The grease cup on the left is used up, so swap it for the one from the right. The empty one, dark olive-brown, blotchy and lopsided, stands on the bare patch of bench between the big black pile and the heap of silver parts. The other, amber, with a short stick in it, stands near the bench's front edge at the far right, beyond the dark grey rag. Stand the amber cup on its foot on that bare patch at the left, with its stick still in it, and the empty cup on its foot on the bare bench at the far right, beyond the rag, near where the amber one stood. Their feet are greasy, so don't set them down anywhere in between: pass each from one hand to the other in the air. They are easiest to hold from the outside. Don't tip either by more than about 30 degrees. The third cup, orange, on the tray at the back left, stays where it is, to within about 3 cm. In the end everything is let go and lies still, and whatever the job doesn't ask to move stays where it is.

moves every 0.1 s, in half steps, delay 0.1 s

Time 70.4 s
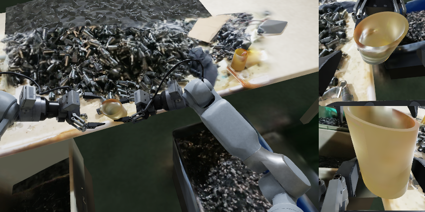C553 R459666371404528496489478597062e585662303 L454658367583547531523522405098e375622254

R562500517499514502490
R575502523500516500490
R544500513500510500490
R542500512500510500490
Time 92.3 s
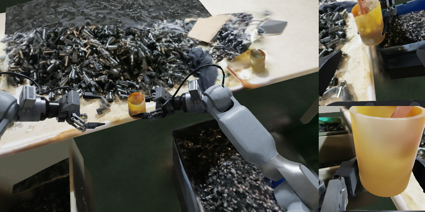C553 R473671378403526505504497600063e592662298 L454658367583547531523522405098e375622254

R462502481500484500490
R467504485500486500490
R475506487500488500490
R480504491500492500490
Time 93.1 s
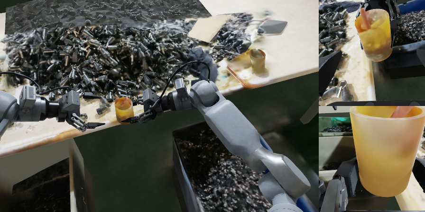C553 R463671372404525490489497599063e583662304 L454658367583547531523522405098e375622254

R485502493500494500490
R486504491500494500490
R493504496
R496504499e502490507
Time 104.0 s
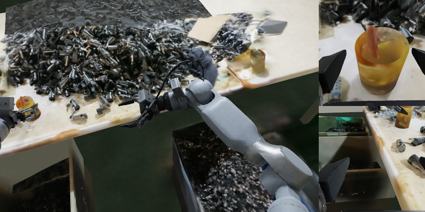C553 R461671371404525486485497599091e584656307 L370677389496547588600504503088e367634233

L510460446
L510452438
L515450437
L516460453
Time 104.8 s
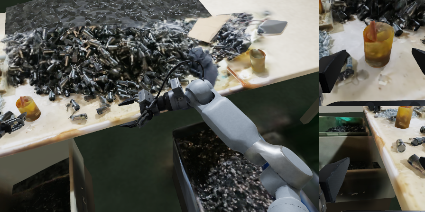C553 R461671371404525486485497599091e584656307 L371666371496547588600504503088e363629217

L504496501
L504496501
L504496501
L502496501
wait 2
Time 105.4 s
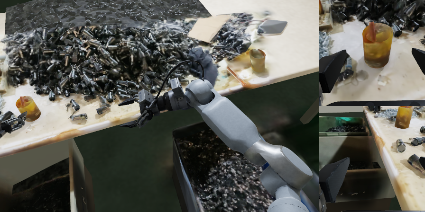C553 R461671371404525486485497599091e584656307 L371666371496547588600504503088e363629217

hold
hold
hold
hold
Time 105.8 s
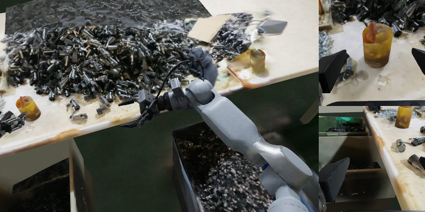C553 R461671371404525486485497599091e584656307 L371666371496547588600504503088e363629217

hold
hold
hold
hold
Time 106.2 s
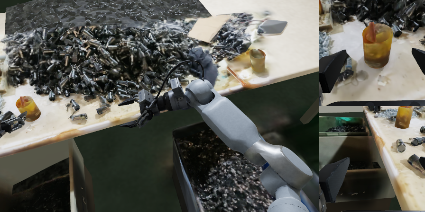C553 R461671371404525486485497599091e584656307 L371666371496547588600504503088e363629217

hold
hold
hold
hold
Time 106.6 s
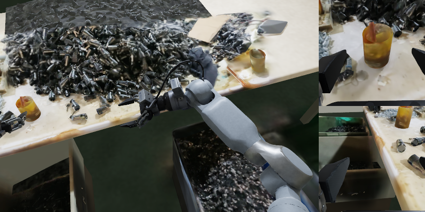C553 R461671371404525486485497599091e584656307 L371665371496547588600504503088e363629217

done
